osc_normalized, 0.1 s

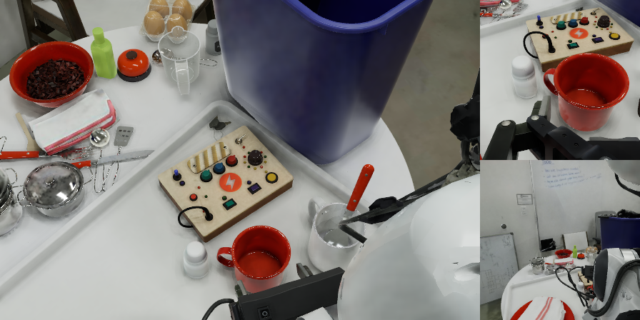R 412 141 98, 66 -56 -50, -65 -76 -1, 88. Camera 258 466 914, 30 -48 -82, -85 -53 0

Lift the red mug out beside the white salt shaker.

[0.023, -0.016, -0.029, 0.000, 0.000, 0.000, -1.00]
